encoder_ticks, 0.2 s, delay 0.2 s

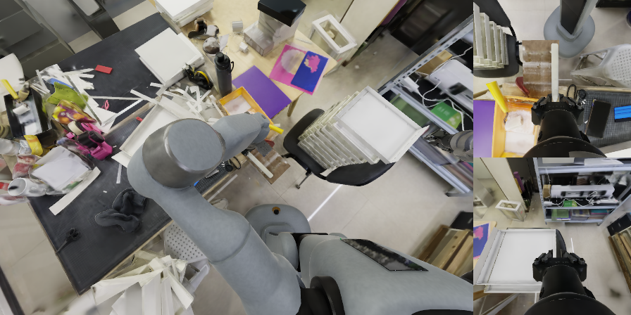R joints 64 13 -108 117 151 -1 77, 449 -474 220, 36 -40 -85, -74 -67 0, 24. L joints 128 54 -53 -101 -20 -3 42, 433 258 63, 0 0 -100, -68 73 0, 22. Camera 200 311 872, 25 0 -97, 1 -100 0
2777,2197,818,3381,3763,2034,2922,24,3502,2664,1448,897,1826,2018,2527,22

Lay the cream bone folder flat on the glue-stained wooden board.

2777,2197,818,3381,3763,2034,2922,26,3531,2684,1434,893,1821,2044,2511,0
